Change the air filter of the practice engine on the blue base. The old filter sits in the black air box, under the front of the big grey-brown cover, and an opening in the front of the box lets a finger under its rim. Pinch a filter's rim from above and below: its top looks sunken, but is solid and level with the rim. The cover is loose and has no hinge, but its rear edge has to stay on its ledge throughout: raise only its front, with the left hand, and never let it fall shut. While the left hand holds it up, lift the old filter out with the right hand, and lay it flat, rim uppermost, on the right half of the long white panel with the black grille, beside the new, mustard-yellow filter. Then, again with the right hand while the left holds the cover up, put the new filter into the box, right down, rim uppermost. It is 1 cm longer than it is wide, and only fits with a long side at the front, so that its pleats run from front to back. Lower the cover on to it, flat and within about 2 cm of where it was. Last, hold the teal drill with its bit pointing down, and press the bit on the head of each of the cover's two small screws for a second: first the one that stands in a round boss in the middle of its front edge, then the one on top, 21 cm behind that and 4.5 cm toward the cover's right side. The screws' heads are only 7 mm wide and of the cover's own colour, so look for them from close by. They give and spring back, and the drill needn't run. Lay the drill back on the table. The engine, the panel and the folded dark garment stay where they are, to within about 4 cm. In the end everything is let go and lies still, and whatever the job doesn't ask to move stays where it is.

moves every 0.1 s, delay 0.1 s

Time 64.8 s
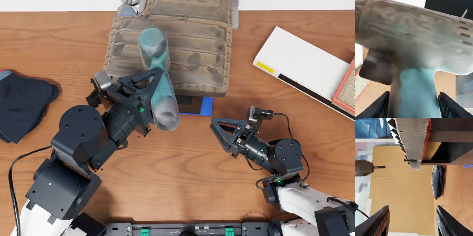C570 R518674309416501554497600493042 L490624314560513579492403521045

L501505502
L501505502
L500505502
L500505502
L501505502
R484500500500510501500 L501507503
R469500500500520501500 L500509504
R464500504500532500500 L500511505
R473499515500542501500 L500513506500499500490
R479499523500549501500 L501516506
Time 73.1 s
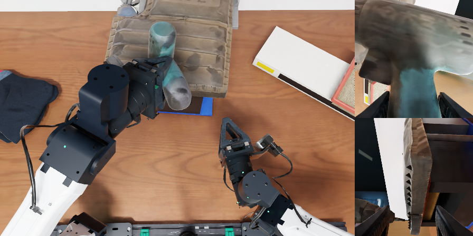C570 R534668311472504596496600495042 L494626325555534576504408539045

R535484506503467503500 L511432532513502490490
R524489514502460501500 L514449542510502492490
R509490531500457500500 L517457548510503493490
R499486546500455500500 L518456548510504492490
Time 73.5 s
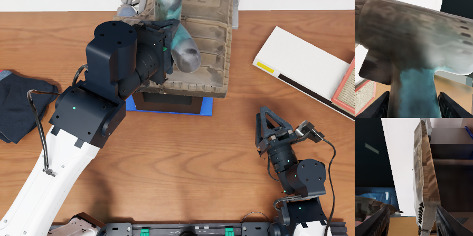C570 R550664319459501591494600496042 L499622343553533578502408538045

R483486552500457500500 L518448546512505491490
R471489549501463500500 L517439544515505491490
R468485547504471500500 L515440534516505490490
R472483552504477500500 L512446525516505491490
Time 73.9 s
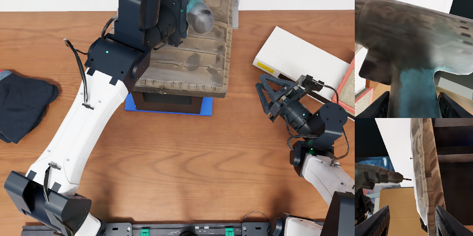C570 R546663340429503571494599491042 L506626366553535577502408540045

R474486555503480500500 L508457512514505491490
R476486557503482500500 L506463505514505492490
R484490536502488500500 L502462496512505492490
R491493513502493500500 L500461490510505493490
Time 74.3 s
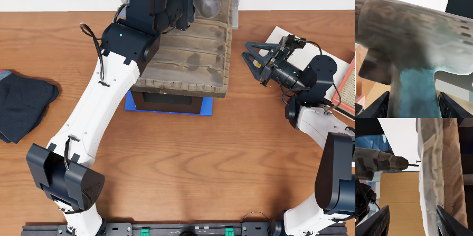C570 R539661359418502557496599491042 L509628374554530578500407536045

R497494499502496500500 L498461487509504494490
R499494499502498500500 L499460486509504494490
R499494500 L499461486509504494490
R500494501 L499460486509504494490
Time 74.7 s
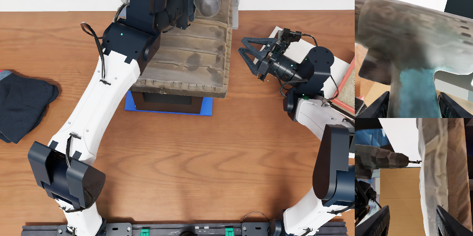C570 R538660359416502555496600491042 L509627374555529578499406535045

R500495501 L498463486508504495490
R500496501 L498467485506503496490
L498469486506502496490
L497470486506501496490
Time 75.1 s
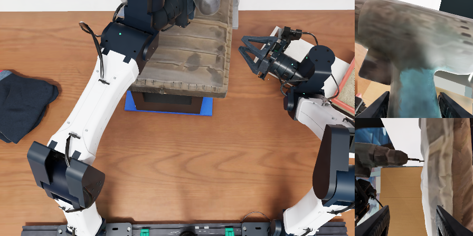C570 R538659359416501554496600492042 L509625374558526577499406533045

L497473488505500497490
L497483492503500498490
L499496499
L502507504
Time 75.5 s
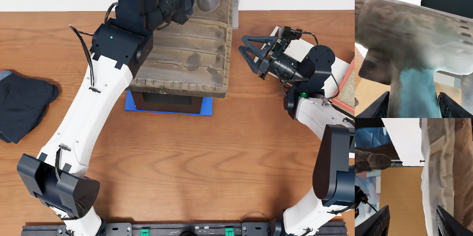C570 R538659359416501554496600492042 L508615369559518578495404526045

L502513507497499501490
L502513507497499501490
L501513507497499502490
L501512507497499502490
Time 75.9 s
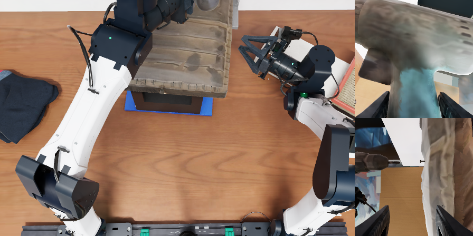C570 R538659359416501554496600492042 L508615369559519578495404527045

L502511506
L502508507
L501505506
L500501504
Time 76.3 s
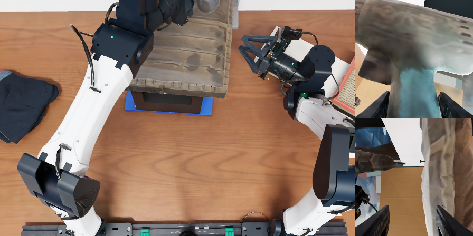C570 R538659359416501554496600492042 L508619370559522578496405530045

L500496501
L500493499
L499491498
L499491498
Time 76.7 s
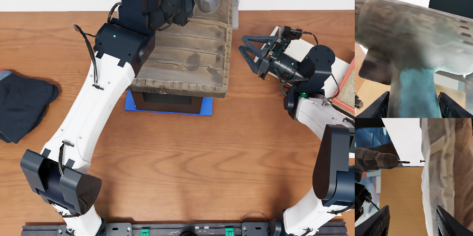C570 R538659359416501554496600492042 L508620371559523578496405531045

L499492498
L500494498
L500497499
L500498499
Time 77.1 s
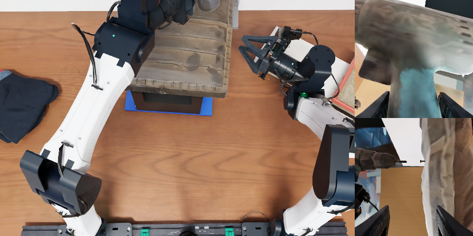C570 R538659359416501554496600492042 L508618371559522578496404529045

L500498499
hold
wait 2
R504501477500509500500 L499501499
R509501454500519500500 L499502499
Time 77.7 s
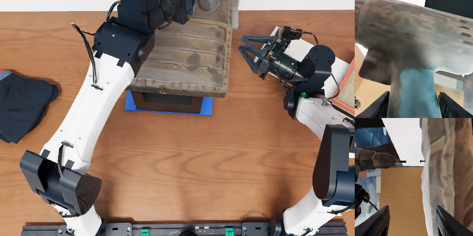C570 R538659358416500555496600493042 L508618371559521578496404529045

R512501435499527500500 L499504499
R514494433502531499500 L500505499
R512496439502535499500 L499507498
R510503443500538500500 L499510498
